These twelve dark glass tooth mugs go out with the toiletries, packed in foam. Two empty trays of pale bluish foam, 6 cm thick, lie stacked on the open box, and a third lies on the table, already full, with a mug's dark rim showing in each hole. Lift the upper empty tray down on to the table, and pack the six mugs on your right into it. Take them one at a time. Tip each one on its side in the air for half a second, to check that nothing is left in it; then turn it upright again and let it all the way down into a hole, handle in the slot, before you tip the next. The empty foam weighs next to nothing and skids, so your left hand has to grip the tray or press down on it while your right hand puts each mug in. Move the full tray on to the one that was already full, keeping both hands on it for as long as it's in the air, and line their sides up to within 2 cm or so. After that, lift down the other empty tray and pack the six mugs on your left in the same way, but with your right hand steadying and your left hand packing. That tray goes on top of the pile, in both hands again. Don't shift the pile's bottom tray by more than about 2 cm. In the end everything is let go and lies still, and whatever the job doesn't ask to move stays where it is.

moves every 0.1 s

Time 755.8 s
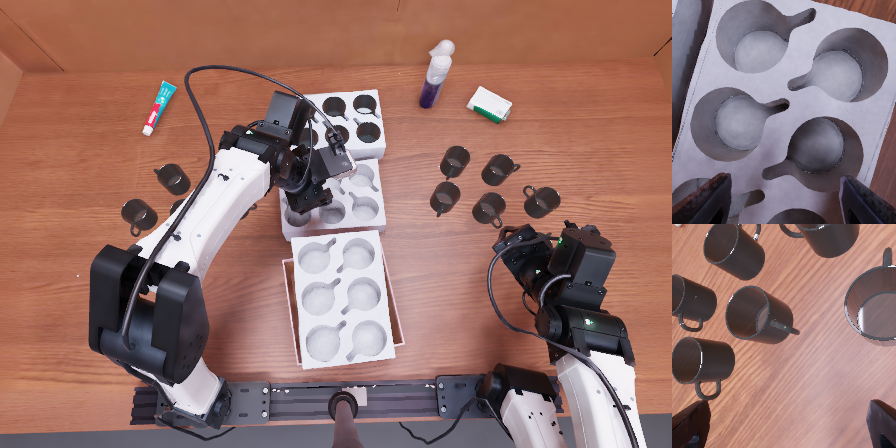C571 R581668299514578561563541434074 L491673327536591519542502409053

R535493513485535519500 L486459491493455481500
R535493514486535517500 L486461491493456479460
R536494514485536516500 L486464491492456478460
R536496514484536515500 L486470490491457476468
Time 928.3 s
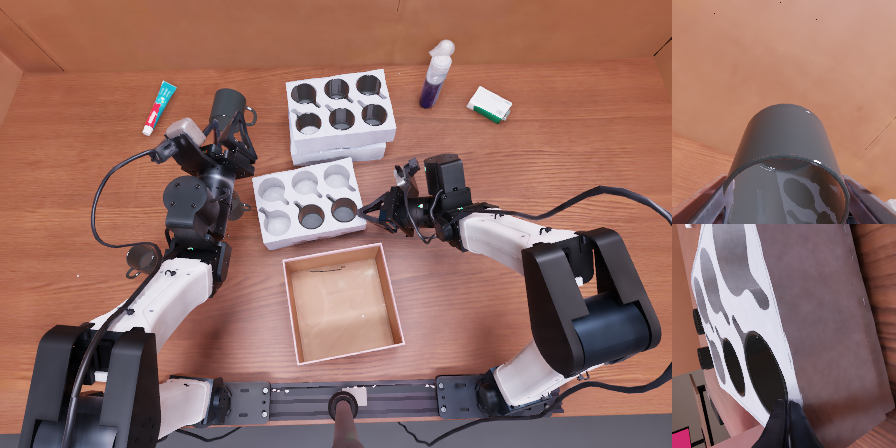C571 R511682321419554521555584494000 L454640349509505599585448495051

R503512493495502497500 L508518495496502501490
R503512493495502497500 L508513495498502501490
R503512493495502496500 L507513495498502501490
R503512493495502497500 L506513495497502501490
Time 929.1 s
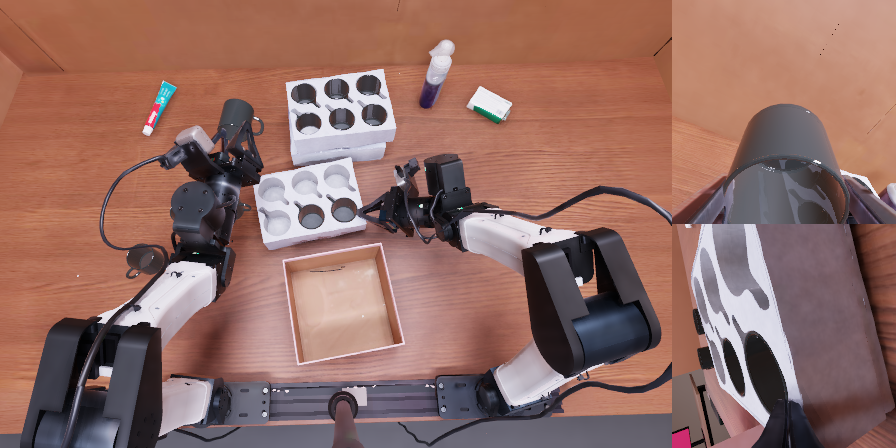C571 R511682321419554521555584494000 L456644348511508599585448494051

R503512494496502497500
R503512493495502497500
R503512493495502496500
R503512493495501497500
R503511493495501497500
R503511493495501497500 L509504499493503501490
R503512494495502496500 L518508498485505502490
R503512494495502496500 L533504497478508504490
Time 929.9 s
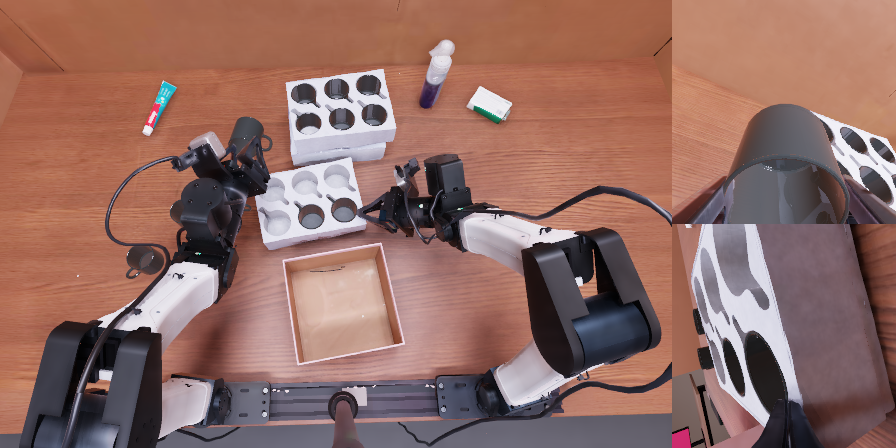C571 R511682321419554522554584494000 L460657345514530594587451503051

R503511493495501497500 L542484499478510504490
R503511493495501497500 L547474502479511505490
R503511493495501497500 L548477503478511506490
R503511494495502497500 L548484503476511508490
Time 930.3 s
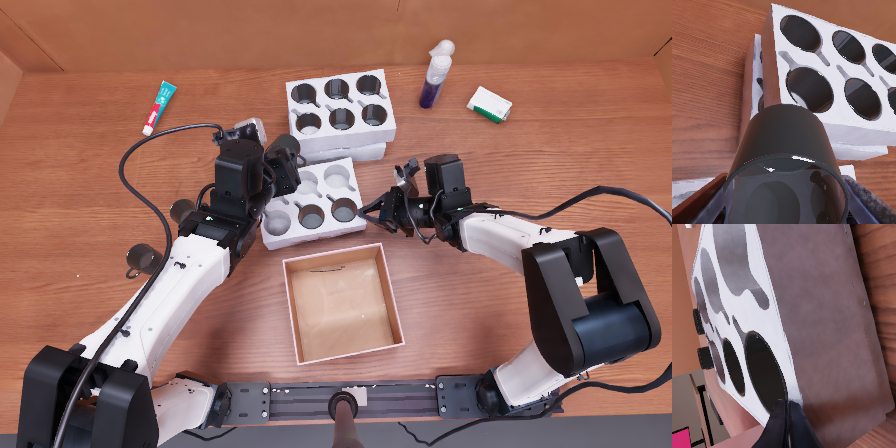C571 R511682321419554522554584494000 L476660340522565573592461507051

R503512494495502496500 L548494505473510509490
R503512493495502496500 L547502504472510511490
R503511493495501497500 L547502505473510512490
R503511493495501497500 L539506507478507511490
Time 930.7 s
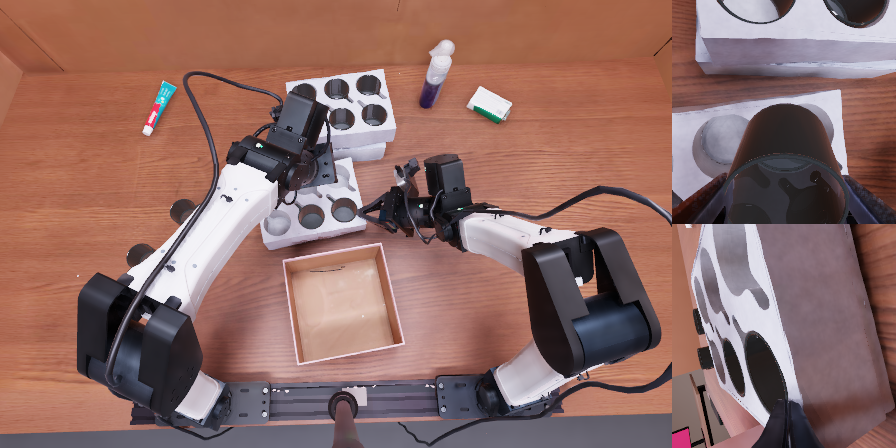C571 R511682321419554522554584494000 L492666336517591537598480506051

R503511493495501497500 L531511509483505509490
R503511494495502497500 L516513508490502506490
R503512494495502497500 L506513508495500503490
R503512494495502496500 L500503507
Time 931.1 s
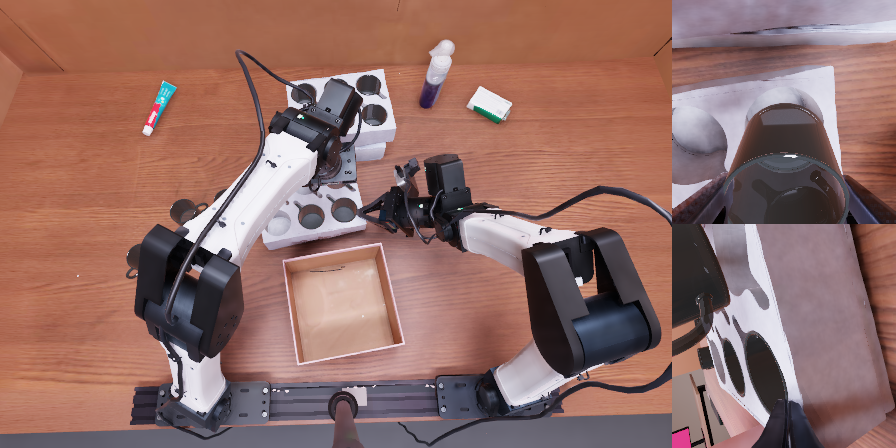C571 R511682321419554522554584494000 L497673336511597522599488504051

R503512493495502496500 L500495506
R503511493495501497500 L500491506
R503511493495501497500 L500491506
R503511493495501497500 L499492506
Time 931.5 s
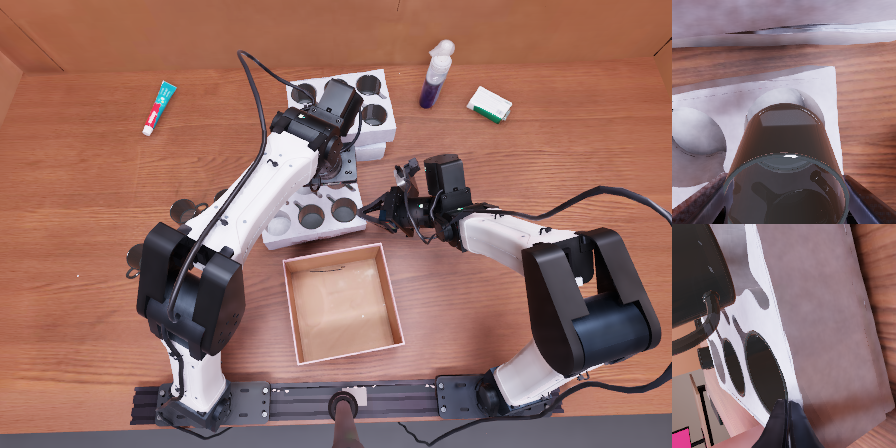C571 R511682321419554522554584494000 L497673336511597522599488504051

R503511494495502497500 L499492506
R503512494495502496500 L499494505
R503512494495502496500 L498497503
R503512493495501497500 L498500501
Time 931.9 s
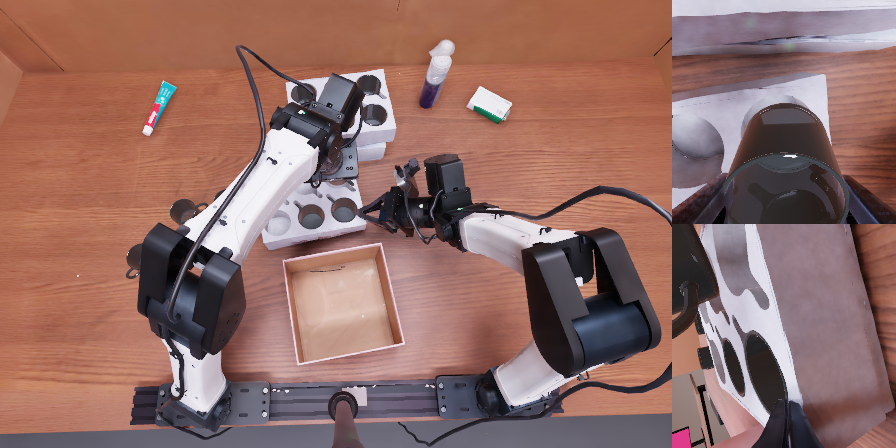C571 R511682321419554521554584494000 L498672337512597523599487504051

R503511493495501497500
R503511493495501497500
R503512494495502497500
R503512494495502496500
R503512494495502496500 L499500501
R503511494495502497500 L499500502
R503511493495501497500 L499500502
R503511493495501497500 L500499502
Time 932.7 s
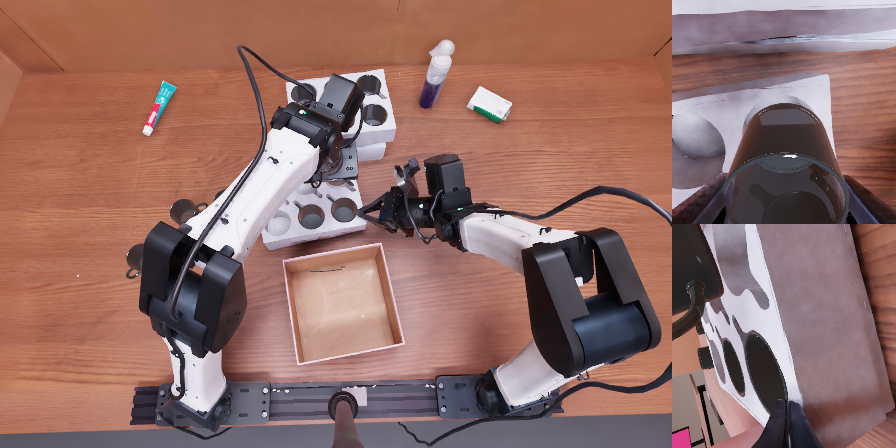C571 R511682321419554521554584494000 L498672337511597523599488505051

R503511493495501497500 L500498502
R503512494495502497500 L500498502
R503512494495502496500 L500498502
R503512494495502496500 L499498501
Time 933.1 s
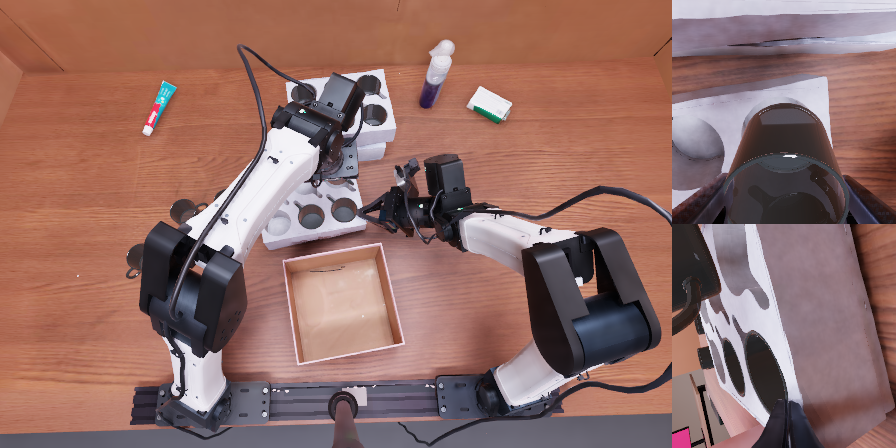C571 R511682321419554521554584494000 L498672338511597523599488505051

R503511493495501497500
R503511493495501497500
R503511493495501497500
R503511494495502497500
R503512494495502496500
R503512494495502496500
R503511493495501497500
R503511493495501497500
R503511493495501497500
R503512494495502497500 L501502500
R503512494495502496500 L501504501500501501490
R503512494495502496500 L501507500
R503511493495501497500 L500509500499501502490
R503511493495501497500 L501511498498501502490
R503511493495501497500 L501512497498501502490
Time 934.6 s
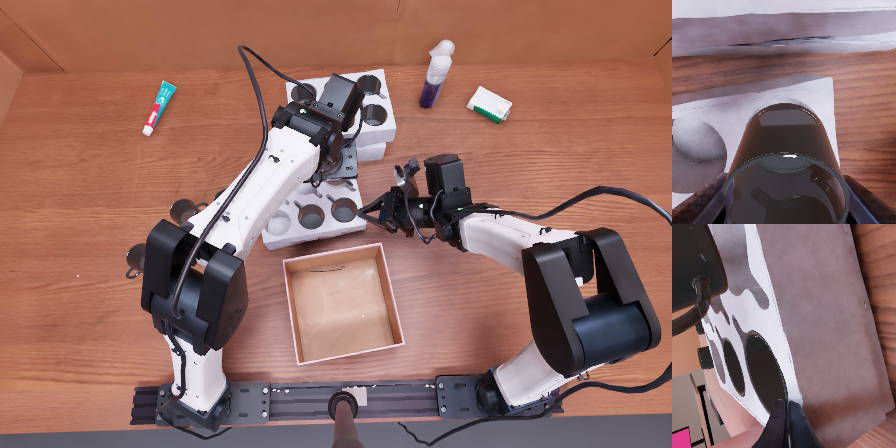C571 R511682321419554521554584494000 L497673338510597522599489505051

R503512494495502497500 L501511497498501501490
R503511494496502497500 L501511496497501501490
R503512494495502496500 L500513496497501502490
R503512493495502496500 L500515496497500502490
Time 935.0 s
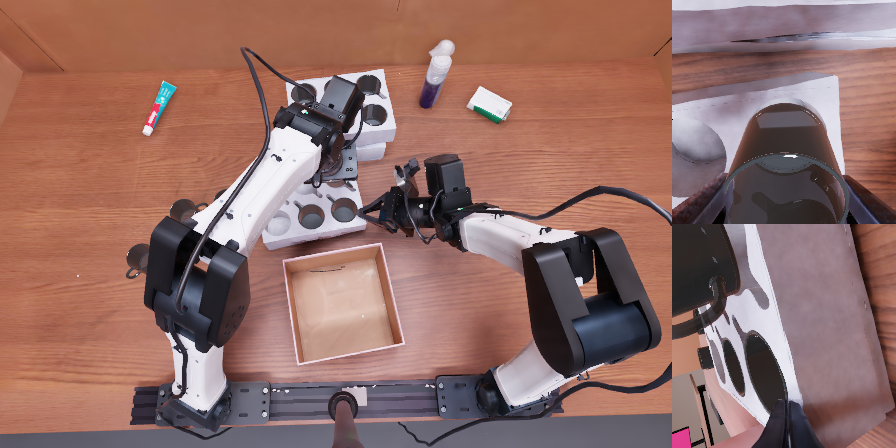C571 R511682321419554521554584494000 L497675338509597521599490505051

R503511493495501497500 L501514496496500503490
R503511493495501497500 L501514496495500504490
R503511493495501497500 L502516498491500506490
R503512494495502497500 L501516499489500507490
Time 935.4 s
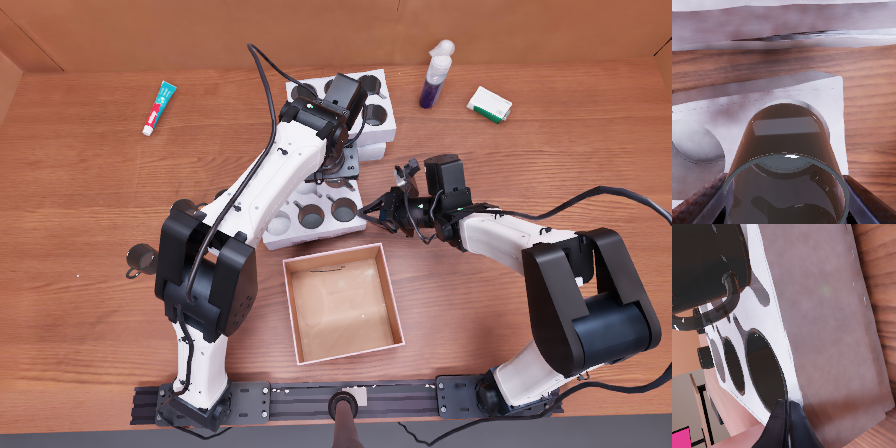C571 R511682321419555521554584493000 L498677338506599516600493505051

R503511494496502497500 L503517501487500507490
R503511494496502497500 L504518502486500508490
R503511494496501497500 L504522503489500506490
R503511494496501497500 L504524503493500504490
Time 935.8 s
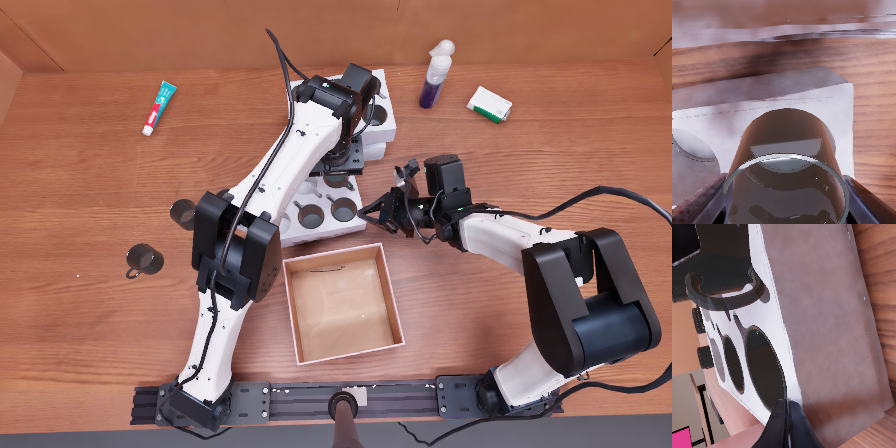C571 R511683321419555521555584493000 L498681339499600502600501506051

R502510495496501497500 L504517501496501502490
R502510495496501497500 L503506500
R502510495496501497500 L503501499
R502510495496501497500 L503502498
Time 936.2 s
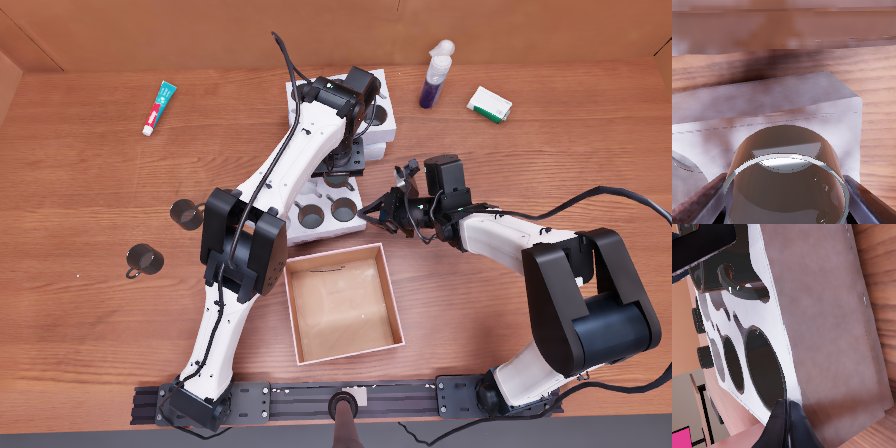C571 R511683321419555521555584493000 L498683340498600501600502506051

R502510495496501497500 L502502498
R502510495496501497500 L502502497
R502510495496501497500 L502502498
R502510495496501497500 L502503498
R502510495496501497500 L501503499
R502510495496501497500 L500502499
R502510495496501497500 L500502499
R502510495496501497500
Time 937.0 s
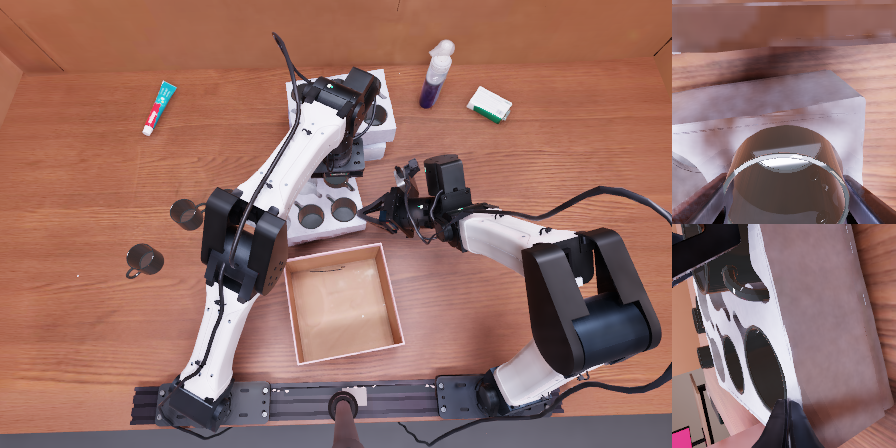C571 R511683321419555521555584493000 L498684340498600500600502505051

R502510495496501497500
R502510495496501497500
R502510495496501497500 L500500500500500500514
R502510495496501497500 L500500500500500500512
R502510495496501497500 L500500500500500500508
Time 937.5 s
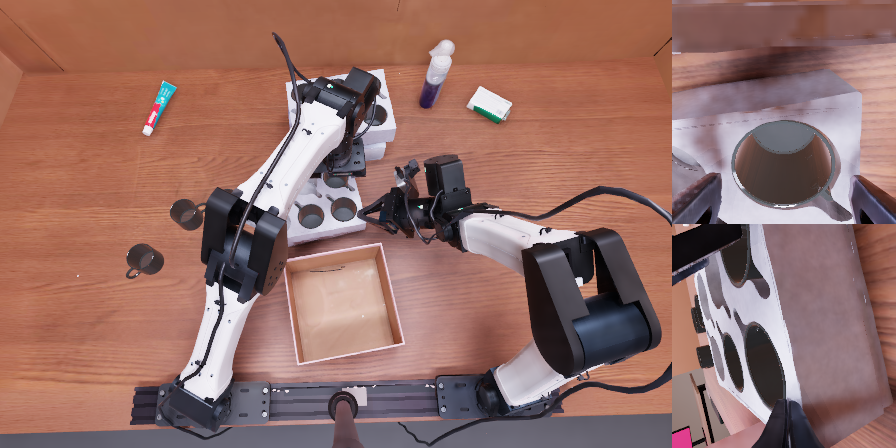C571 R511683321419555521555583493000 L498684340498600500600502505062

R502510495497501497500
R502510495497501497500
R502510495497501497500
R502510495497501497500 L500492500502500499500
R502510495497501497500 L500484500504499499500
R502510495497501497500 L485476495505492497500
R502510495497501497500 L470469492506485496500
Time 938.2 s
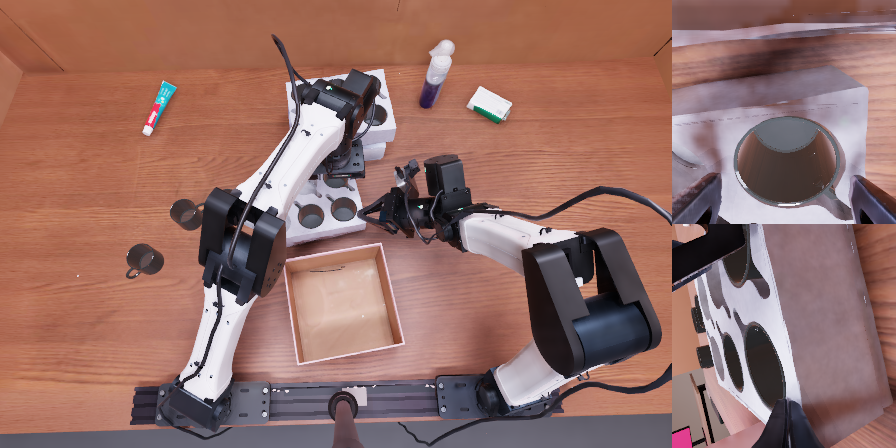C571 R511683321419555521555583493000 L497684338498600500600502507062

R502510495497501497500 L451468487507474495500
R502510495497501497500 L434472488507465494500
R502510495497501497500 L426481484505459495500
R502510495497501497500 L427488481503458495500
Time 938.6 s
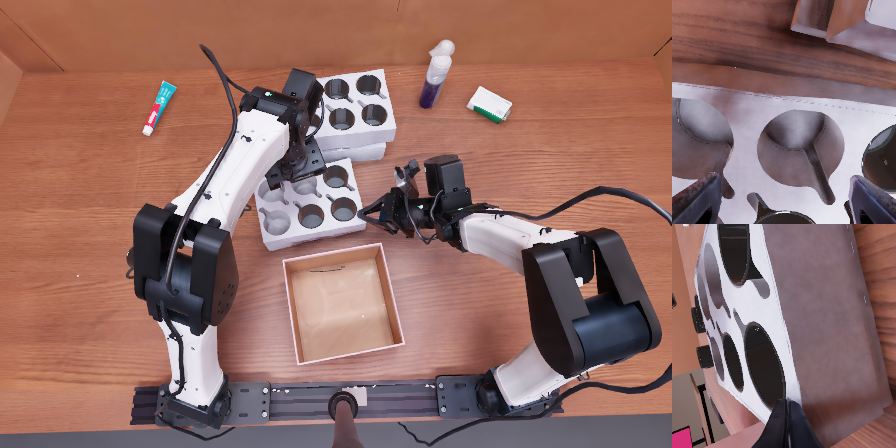C571 R511683321419555521555583493000 L477678335501600505592497539062

R502510495497501497500 L432492480503457495500
R502510495497501497500 L434491480503457494500
R502510495497501497500 L435491481504457494512
R502510495497501497500 L436491482505457494512
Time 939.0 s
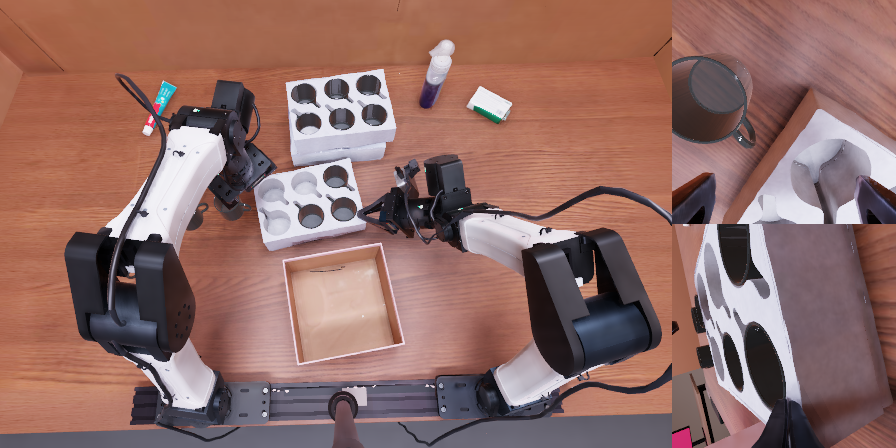C571 R511683321419555521555583493000 L453678331501600507566494575071

R502510495497501497500 L457499485502468496506
R502510495497501497500 L477506489499479497500
R502510495497501497500 L493506493499489497500
R502510495497501497500 L499504494499494498500
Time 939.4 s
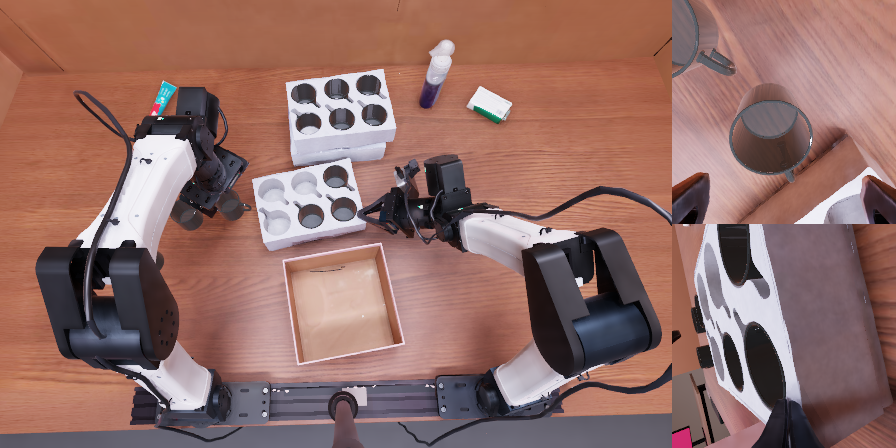C571 R511683321419555521555583493000 L445678330501600508549493587073

R502510495497501497500 L501504494499496498500
R502510495497501497500 L501504495499497498500
R502510495497501497500 L501504495499498498500
R502510495497501497500 L501504495
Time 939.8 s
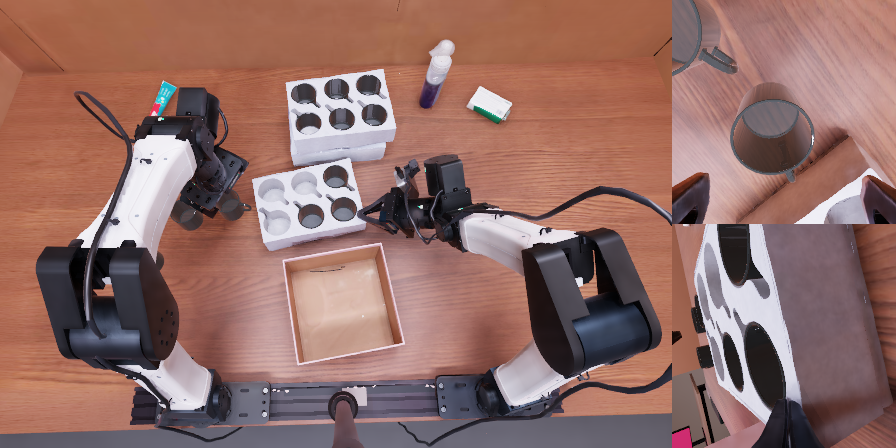C571 R511683321419555521555583493000 L445678329501600507548493588073

R502510495497501497500 L501503495
R502510495497501497500 L501501497
R502510495497501497500
R502510495497501497500 L499497501
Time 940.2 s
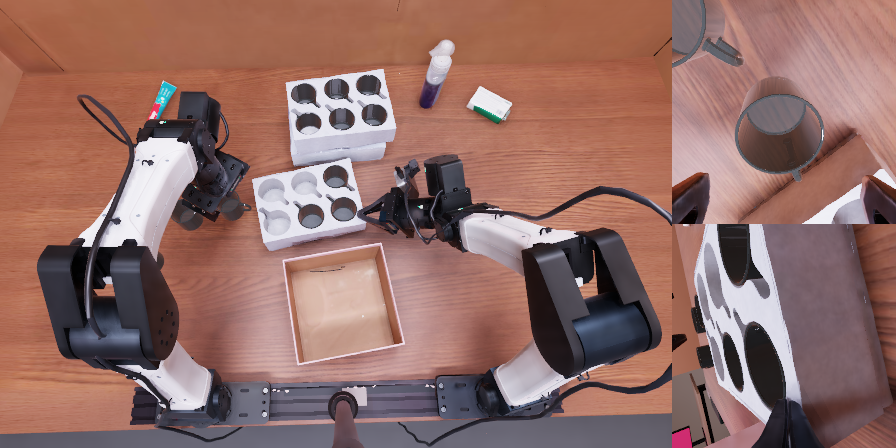C571 R511683321419555521555583493000 L445680328502600506547494588073

R502510495497501497500 L499497500
R502510495497501497500 L499497500
R502510495497501497500 L500497500
R502510495497501497500 L500496501
R502510495497501497500 L500496501
R502510495497501497500 L500497501
R502510495497501497500 L500497501
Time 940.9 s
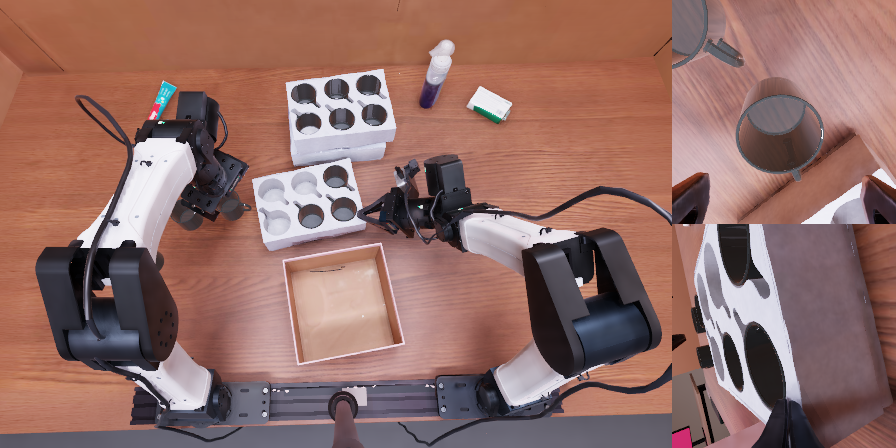C571 R511683321419555521555583493000 L445679328502600507546493588073

R502510495497501497500
R502510495497501497500
R502510495497501497500
R502510495497501497500 L495512503497503501500
R502510495497501497500 L491525505493507501500
R502510495497501497500 L492533505491507501500
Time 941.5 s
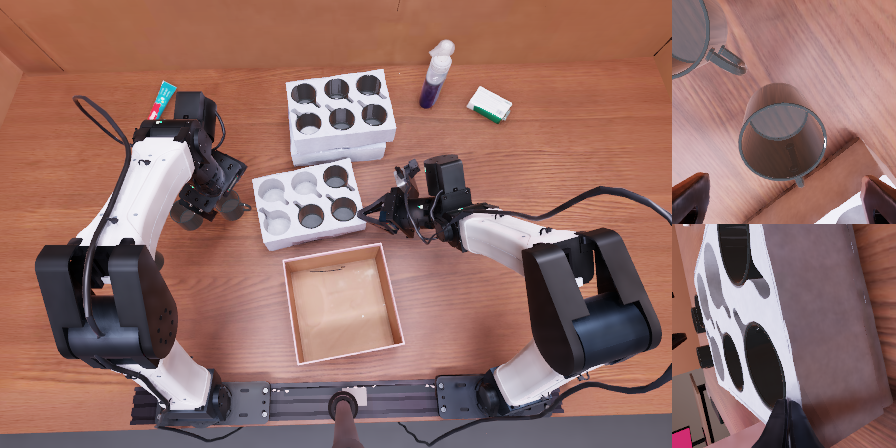C571 R511683321419555521555583493000 L443682328502600504548495588073

R502510495497501497500 L495539504489506501500
R502510495497501497500 L499527504492504501500
R502510496497501497500 L499515506496503500500
R502510495497501497500 L499507506
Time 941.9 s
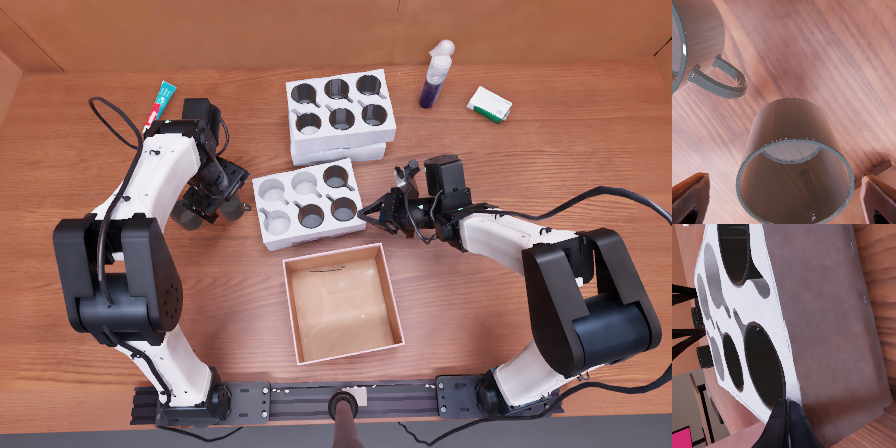C571 R511683321419555521555583493000 L443688328502600497551501586073

R502510496497501497500 L499506505
R502510495497501497500 L500507504
R502510495497501497500 L500507504
R502510495497501497500 L500508502
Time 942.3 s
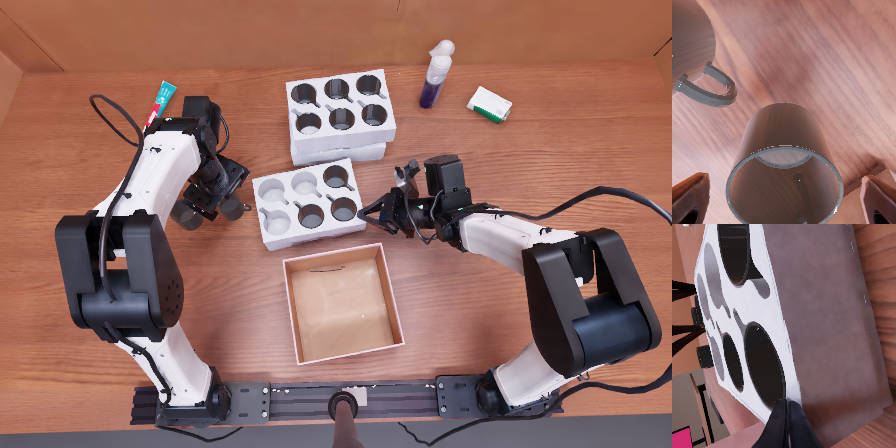C571 R511683321419555521555583493000 L443689329502600497552501586073

R502510495497501497500 L500506500
R502510495497501497500 L500502500500500500464
R502510496497501497500 L500500501501500500464
R502510495497501497500 L500500500500500500483
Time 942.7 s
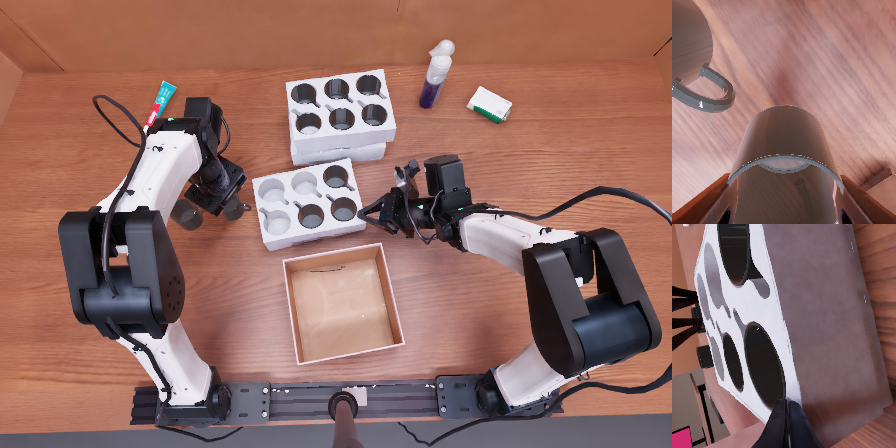C571 R511683321419555521555583493000 L443690329502600496552502585047

R502510495497501497500 L500500500500500500491
R502510495497501497500 L500500500500500500491
R502510495497501497500 L500500500500500500491
R502510495497501497500 L500488500503500501490
R502510495497501497500 L500476500507500501490
R502510496497501497500 L502456500518501501490
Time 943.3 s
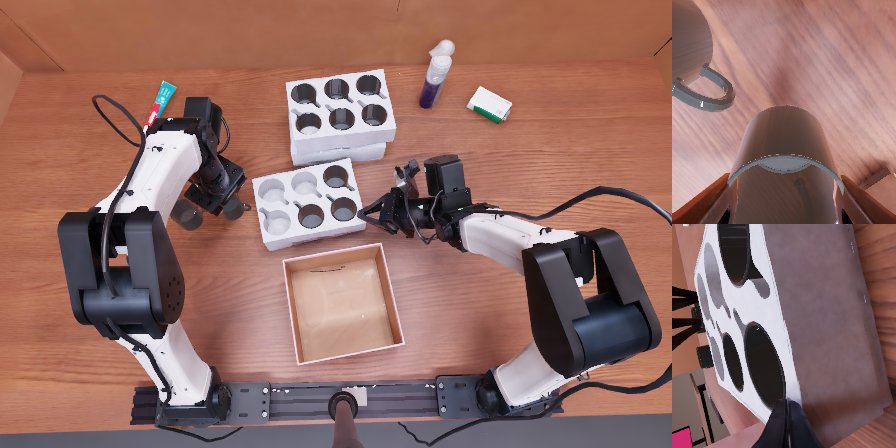C571 R511683321419555521555583493000 L443688330502600499552500585047

R502510495497501497500 L504437498529502501490
R502510496497501497500 L507433494537504501490
R502510496497501497500 L509441490538505501490
R502510496497501497500 L511455484536506502490
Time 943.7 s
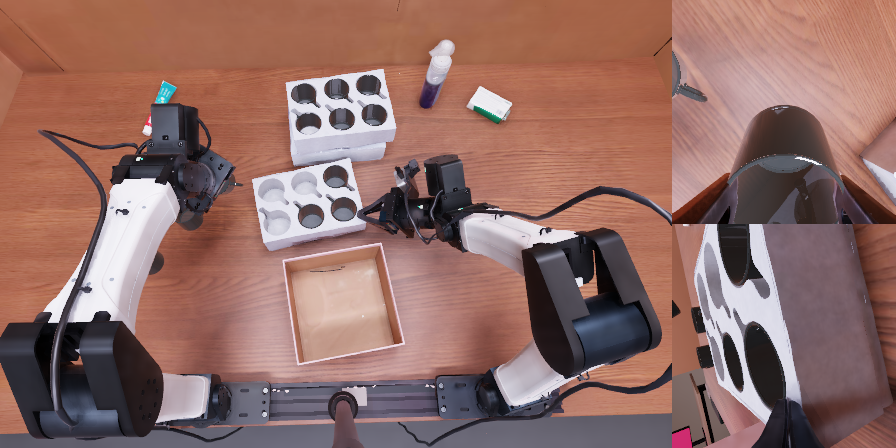C571 R511683321419555521555583493000 L443669332502593537553468578047

R502510496497501497500 L514464482534507502490
R502510496497501497500 L515465482535507502490
R502510495497501497500 L514464484535507502490
R502510496497501497500 L514464484535507502490
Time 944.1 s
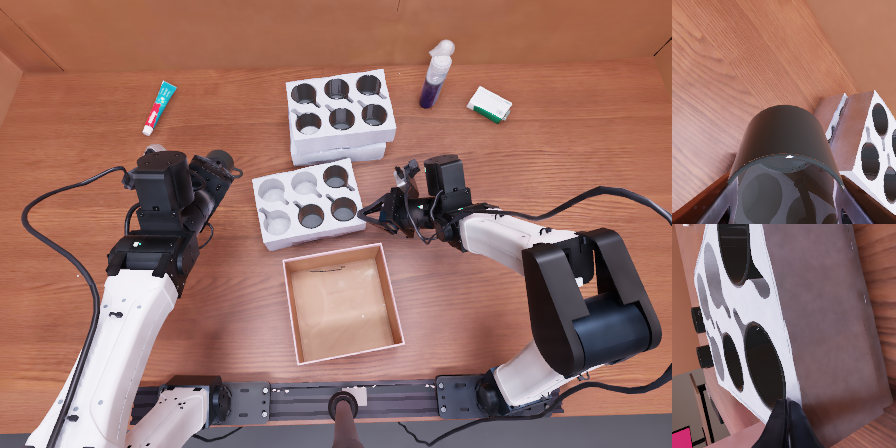C571 R511683321419555521555583493000 L446652331504562578558435549047

R502510495497501497500 L514466484535507502490
R502510496497501497500 L515468483535506502490
R502510496497501497500 L515470483534506502490
R502510495497501497500 L514477485528505502490
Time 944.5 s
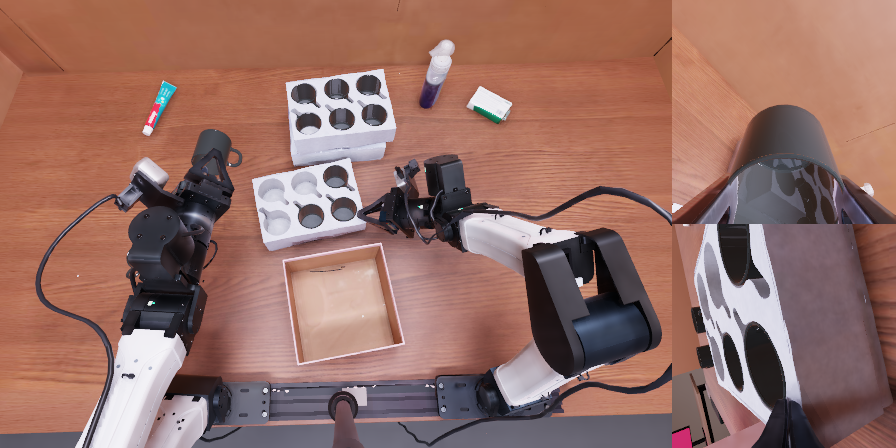C571 R511683321419555521555583493000 L449638329508525596559421516047

R502510496497501497500 L511485487521504502490
R502510496497501497500 L509496491511503501490
R502510496497501497500 L506502493504502501490
R502510495497501497500 L505504494
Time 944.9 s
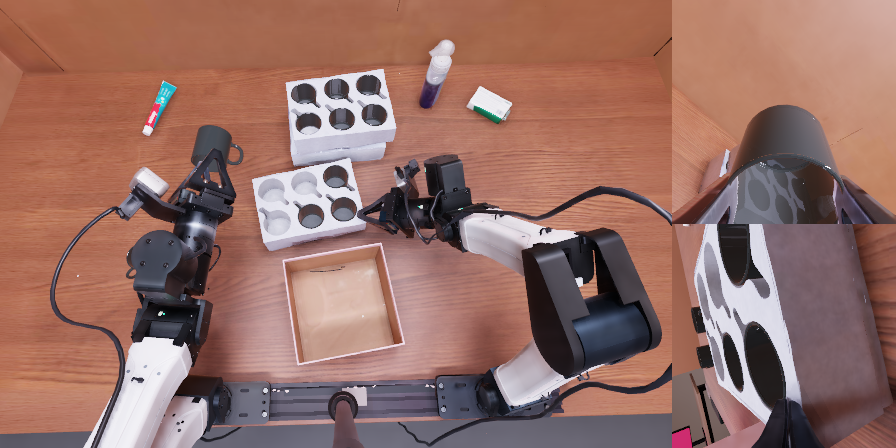C571 R511683321419555521555583493000 L451633327510508599560420500047

R502510496497501497500 L505504495
R502510496497501497500 L505503495
R502510495497501497500 L505502495
R502510495497501497500 L503502496
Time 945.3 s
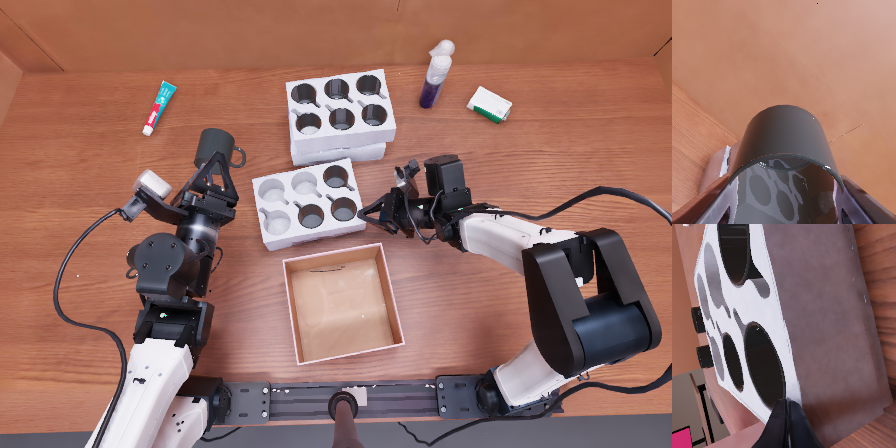C571 R511683321419555521555583493000 L452634326511508599560420499047

R502510496497501497500 L501499497
R502510495497501497500 L501499498
R502510495497501497500
R502510496497501497500
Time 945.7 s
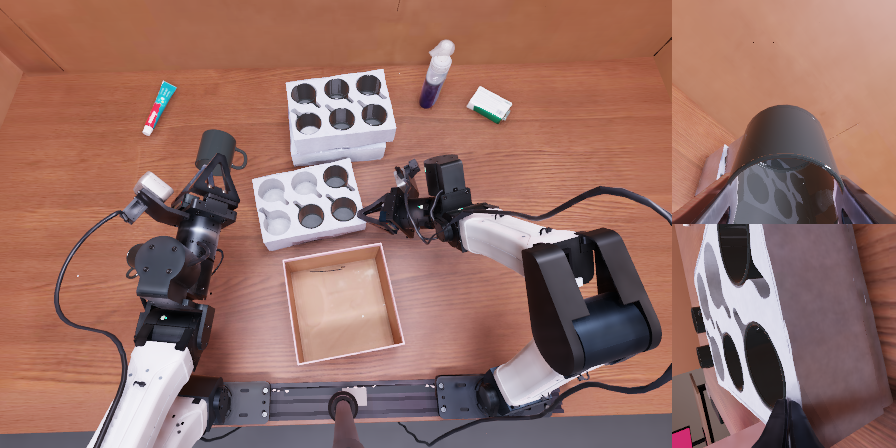C571 R511683321419555521555583493000 L453633326512507599561420498047

R502510495497501497500
R502510495497501497500
R502510495497501497500 L506506503493502502490
R502510496497501497500 L512512506486503503490
R502510496497501497500 L522515512476506505490
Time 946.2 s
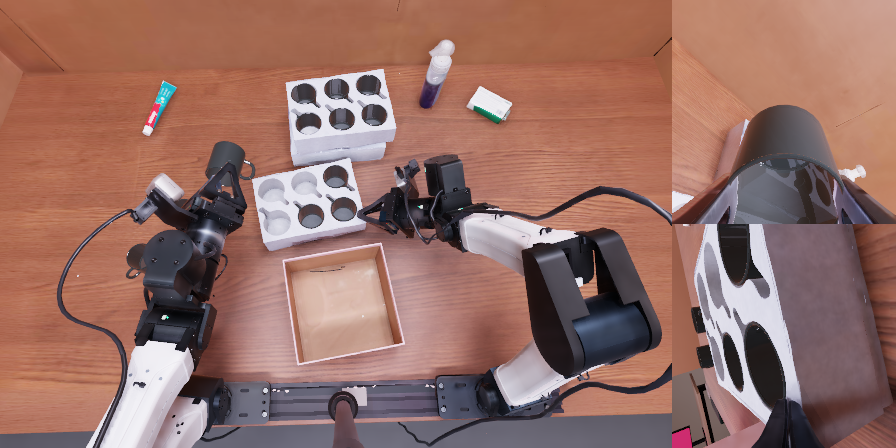C571 R511683321419555521555583493000 L455642325514524596563423510047

R502510496497501497500 L529507519474508507490
R502510496497501497500 L532507523472509509490
R502510496497501497500 L533510523471509510490
R502510495497501497500 L533513523470509511490
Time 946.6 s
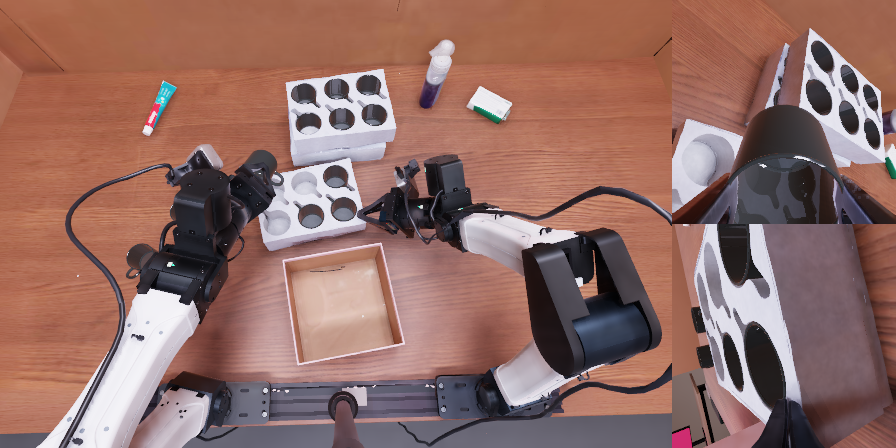C571 R511683321419555521555583493000 L467652328520562576573439531047

R502510496497501497500 L533513524471509512490
R502510496497501497500 L532514525471509512490
R502510496497501497500 L532517526471509513490
R502510496497501497500 L526520523476507511490
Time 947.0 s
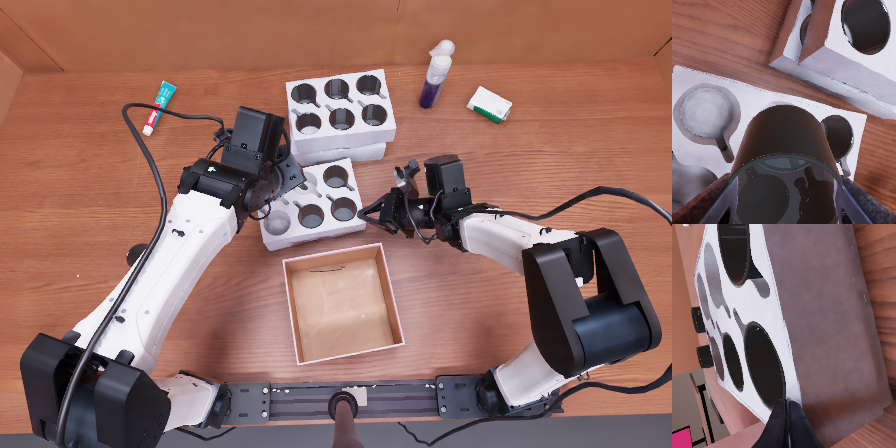C571 R511683321419555521555583493000 L477662331515590542585467541047

R502510496497501497500 L520523520482505509490
R502510495497501497500 L509522513488502506490
R502510496497501497500 L504518510493500504490
R502510496497501497500 L500509507497499503490
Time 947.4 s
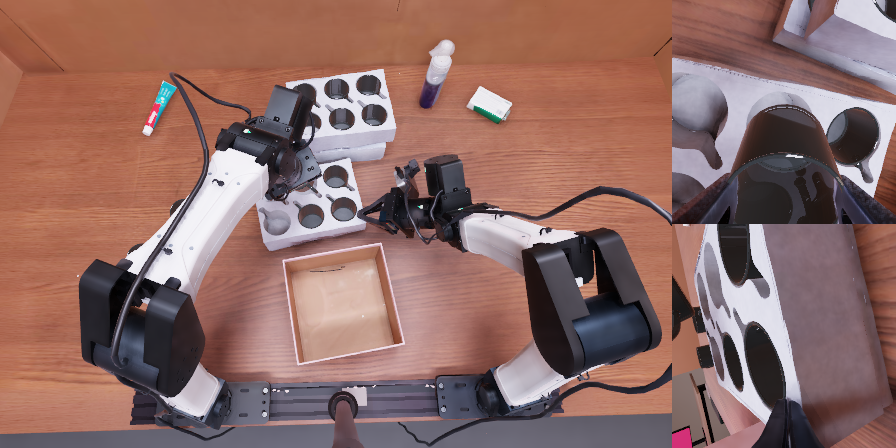C571 R511683321419555521555583493000 L481670334511596527588478542047

R502510496497501497500 L500502506
R502510496497501497500 L500498506
R502510495497501497500 L500498506
R502510496497501497500 L500499505
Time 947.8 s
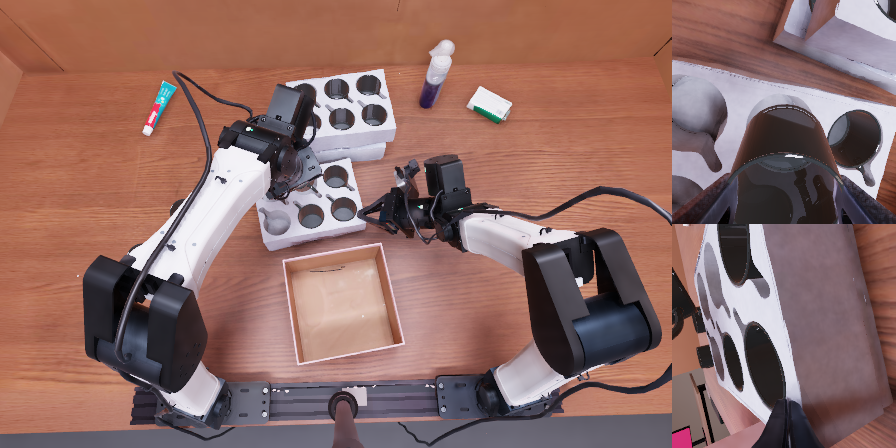C571 R511683321419555521555583493000 L481670334510596527588479542047

R502510496497501497500 L500500504
R502510496497501497500 L499501502
R502510496497501497500
R502510496497501497500
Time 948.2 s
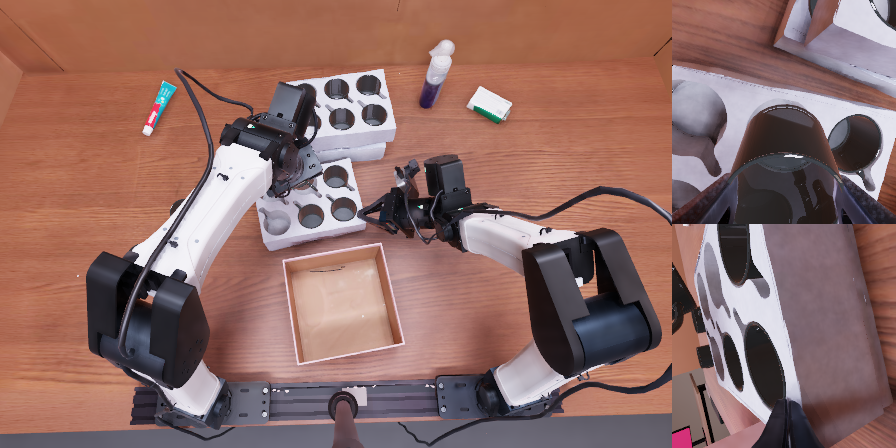C571 R511683321419555521555583493000 L481670335509596527589480542047

R502510496497501497500
R502510496497501497500
R502510496497501497500
R502510496497501497500
R502510496497501497500 L502503501499501500490
R502510496497501497500 L504507501
R502510496497501497500 L504510501498501501490
R502510496497501497500 L503510500497501501490
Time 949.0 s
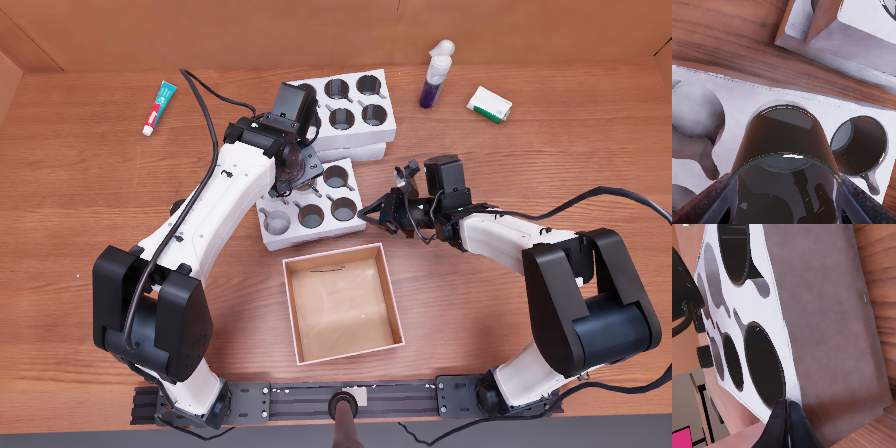C571 R511683321419555521555583493000 L481672335508596525589482542047

R502510496497501497500 L502509500
R502510496497501497500 L501507499498501500490
R502510496497501497500 L500507498
R502510496497501497500 L499508498498501501490
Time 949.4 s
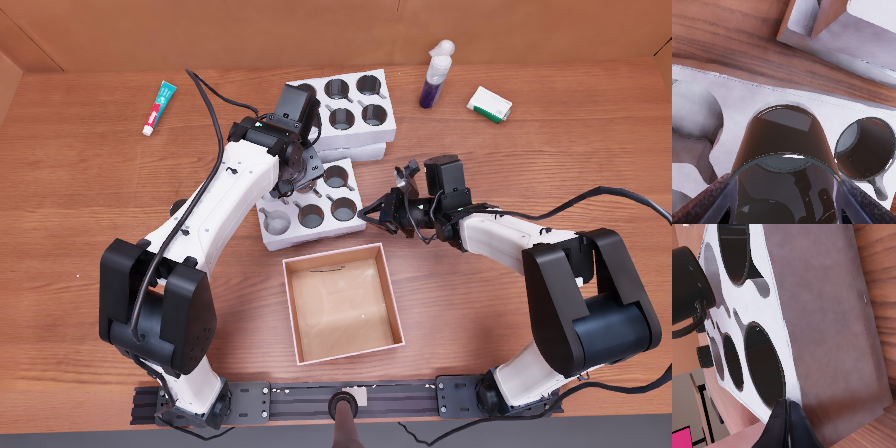C571 R511683321419555521555583493000 L481674335507597524589483542047

R502510496497501497500 L499510497
R502510496497501497500 L499511496497501501490
R502510496497501497500 L499511496497501501490
R502510496497501497500 L499512496497501501490
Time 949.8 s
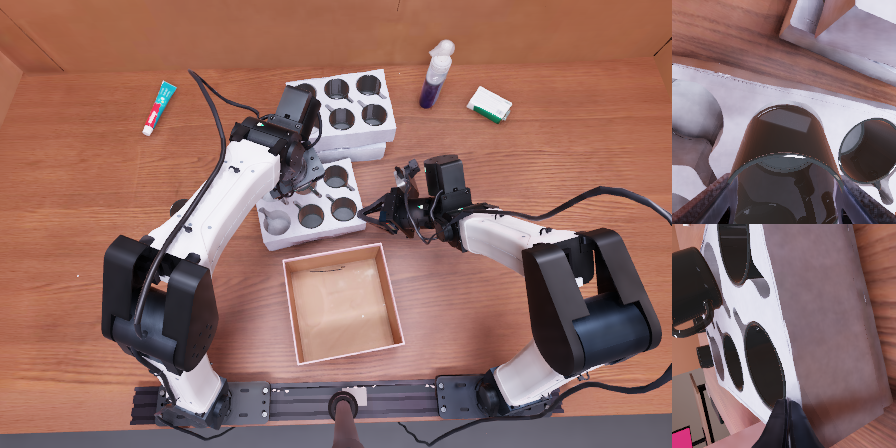C571 R511683321419555521555583493000 L481675335507597522589484543047

R502510496497501497500 L499514497494500501490
R502510496497501497500 L499516497491500502490
R502510496497501497500 L499518499488500503490
R502510496497501497500 L499520500486500504490
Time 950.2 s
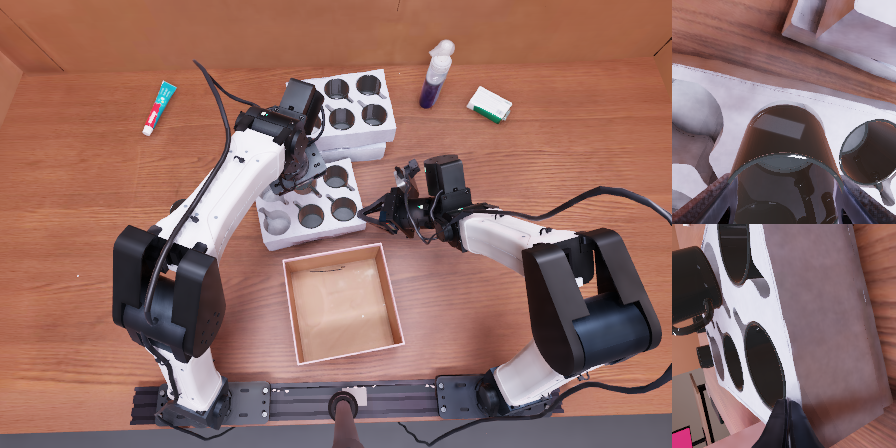C571 R511683321419555521555583493000 L482675336504599516589489543047

R502510496497501497500 L500523501484501505490
R502510496497501497500 L501527503483501505490
R502510496497501497500 L501532503486501504490
R502510496497501497500 L501534503490501503490
